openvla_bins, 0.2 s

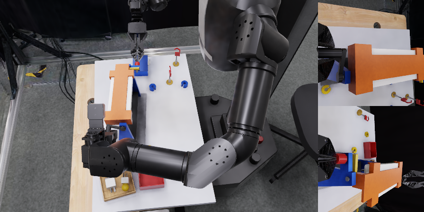R -95 -200 1270, 0 99 -12, -100 0 0, 0. L -184 94 1048, 0 -14 99, 100 0 0, 18. Camera 1192, 0 -53 -85

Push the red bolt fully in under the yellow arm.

130 123 131 128 128 128 0 128 128 128 128 128 128 6
